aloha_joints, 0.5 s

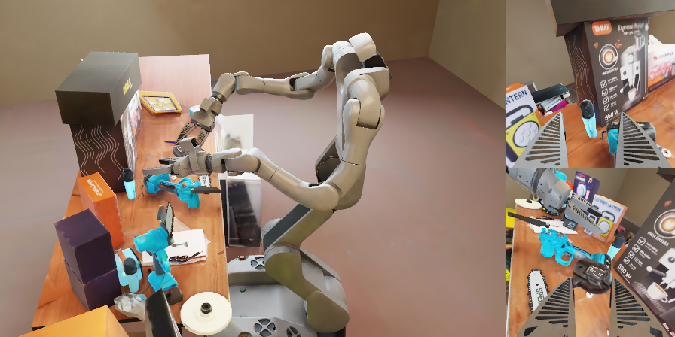R joints -73 -41 -8 -101 7 -19 56, 369 -128 123, 51 70 -49, 86 -41 30, 66. L joints 72 22 20 -111 -15 41 -4, 469 61 162, 87 -38 -30, -45 -88 -18, 96. Base. Camera 173 1645 1228, -4 -82 -56, -100 4 0
[1.253, 0.390, 0.343, -1.943, -0.256, 0.716, -0.077, 0.80, -1.274, -0.715, -0.141, -1.770, 0.115, -0.334, 0.981, 0.55, 0.000, 0.000, 0.000]

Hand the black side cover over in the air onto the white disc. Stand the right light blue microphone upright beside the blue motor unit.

[1.336, 0.741, 0.265, -2.104, -0.258, 0.605, -0.369, 0.81, -1.159, -0.699, -0.265, -1.710, 0.057, -0.118, 1.054, 0.41, 0.000, 0.000, 0.000]
